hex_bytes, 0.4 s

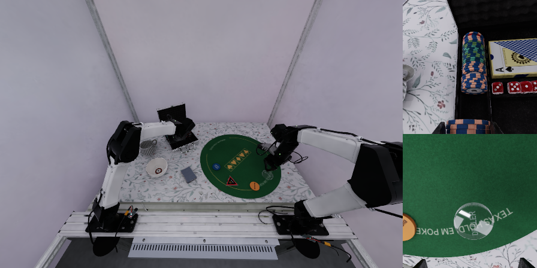R 369 559 396, -4 100 6, 87 1 50, 79. L -196 556 625, -45 66 60, 86 14 49, 39. Camera 651, -1 64 77, 100 1 0

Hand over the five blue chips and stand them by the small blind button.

8257E67F782180B8122817FC8157D77D5816810B71
